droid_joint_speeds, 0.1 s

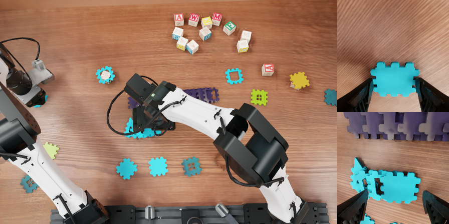R joints 50 125 90 -44 -9 47, 271 108 33, -1 23 -97, 6 -97 -23, 75. L joints 31 137 106 -59 -1 74, 381 491 14, -1 0 -100, -67 -74 1, 52. Camera 34 33 887, 31 2 -95, -2 -100 -3

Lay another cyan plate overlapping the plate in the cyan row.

[-0.15, -0.21, 0.13, -0.40, 0.00, -0.20, 0.21, -0.06, -0.32, -0.06, -0.27, -0.02, -0.15, 0.50]
